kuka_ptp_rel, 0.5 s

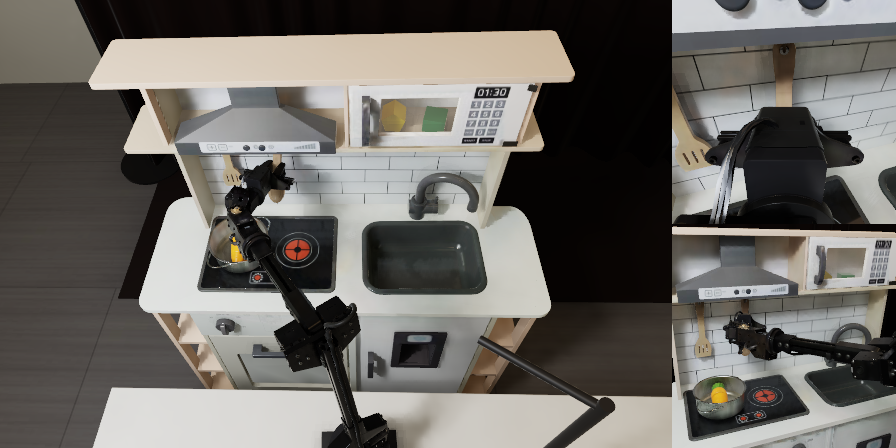R joints 32 15 -8 -78 49 87, 454 140 173, 93 -30 -23, -31 -95 0, 15. Camera -199 8 831, 62 2 -79, -1 -100 -4

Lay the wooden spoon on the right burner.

PTP_REL {A1 -0.10, A2 -6.14, A3 2.30, A4 21.25, A5 2.30, A6 -17.96}
GRIP(0.0)
